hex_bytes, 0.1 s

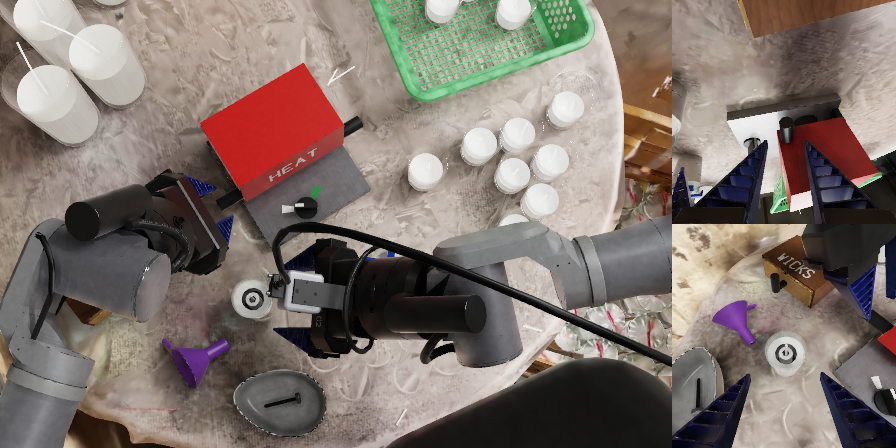R -66 960 101, -76 64 5, 6 0 100, 72. L -147 954 217, 22 89 39, -52 -23 82, 39. Camera 1044, 0 98 20, 100 0 0

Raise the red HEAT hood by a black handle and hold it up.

8008008008008008004BB7FC7FE88A8008008009C8
